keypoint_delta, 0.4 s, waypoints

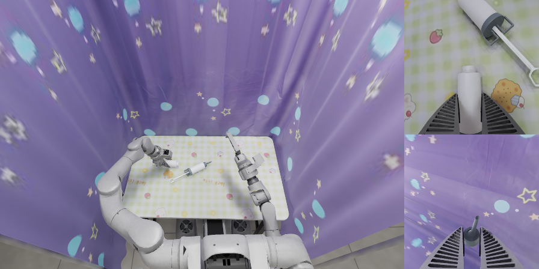R 124 887 687, -41 -33 85, 14 90 42, 30. L -253 1224 728, 26 94 20, -9 23 -97, 43. Camera 1255, -2 78 62, 100 3 0

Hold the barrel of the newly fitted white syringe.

R500500500504527513496472487 L583397504531478562524493477
